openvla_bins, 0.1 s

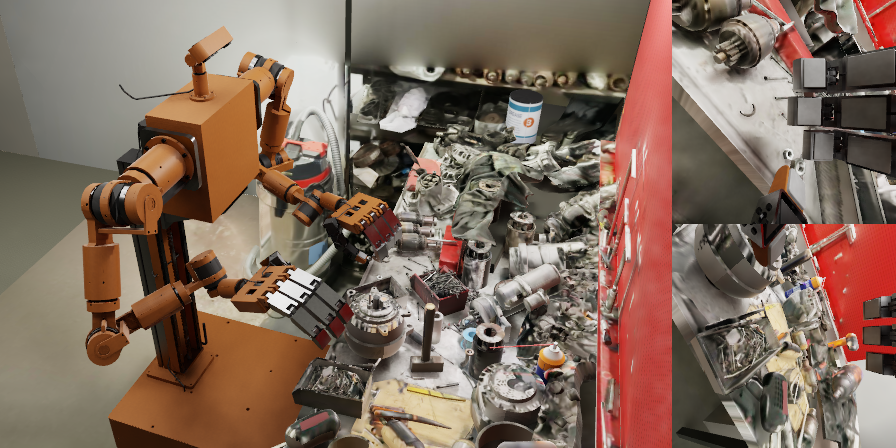R -40 206 1597, 60 63 48, -3 -59 81, 114, tips -129 -32 146, -226 -161 109, -205 -195 105, -176 -220 91. L 107 101 2024, 28 81 52, 95 -15 -28, 13, tips -133 67 122, -122 93 113, -85 106 114, -62 130 103. Camera 1281, 0 -83 -56

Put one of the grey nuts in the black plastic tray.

128 128 128 128 128 128 255 128 128 128 128 128 128 128 128 128 128 128 128 127 128 117 124 126 128 25 128 128 128 128 128 128 128 128 128 128 128 128
